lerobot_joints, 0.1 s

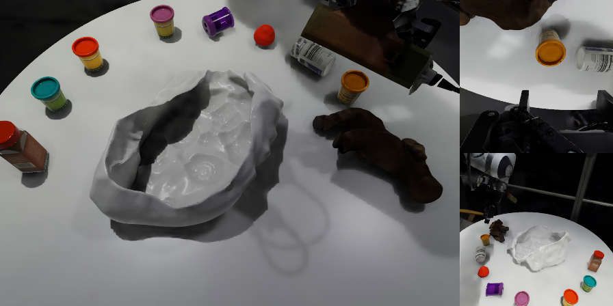R joints -8 55 35 -80 -11 113 -122, 607 267 165, -33 23 -91, -57 -82 0, 71. Camera 1008 52 563, -46 0 -89, -1 100 0
{"j1.pos": -8.3, "j2.pos": 55.1, "j3.pos": 35.1, "j4.pos": -79.6, "j5.pos": -10.6, "j6.pos": 113.5, "j7.pos": -122.5, "grip.pos": 85}

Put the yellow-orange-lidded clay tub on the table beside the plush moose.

{"done": true}
